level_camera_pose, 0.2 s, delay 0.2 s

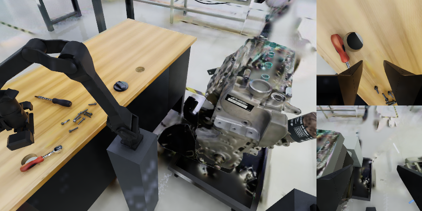R 615 342 458, 34 66 67, 89 1 -46, 86. L -451 560 393, -1 100 -1, -42 1 91, 40. Camera 618, -1 72 70, 100 1 0
R654585365534566567589501454086 L387640348499600499458501591040

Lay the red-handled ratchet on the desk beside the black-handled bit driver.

L395641331501600501435500576041
